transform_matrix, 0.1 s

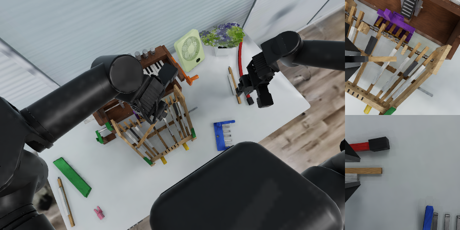R 304 -432 66, 0 1 -100, 38 93 1, 28. L 368 -32 206, 2 -7 -100, -88 -48 1, 9. Camera 163 28 848, 26 -16 -95, -52 -85 0
right matrix: -0.926 0.377 0.000 0.304 0.377 0.926 0.007 -0.432 0.002 0.006 -1.000 0.066; gripper: 0.028
left matrix: 0.482 -0.876 0.020 0.368 -0.873 -0.483 -0.066 -0.032 0.068 0.014 -0.998 0.206; gripper: 0.009

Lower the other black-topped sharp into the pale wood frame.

right matrix: -0.926 0.376 0.000 0.303 0.376 0.926 0.007 -0.432 0.003 0.006 -1.000 0.065; gripper: 0.029
left matrix: 0.617 -0.784 0.065 0.379 -0.782 -0.621 -0.053 -0.034 0.082 -0.018 -0.996 0.194; gripper: 0.000
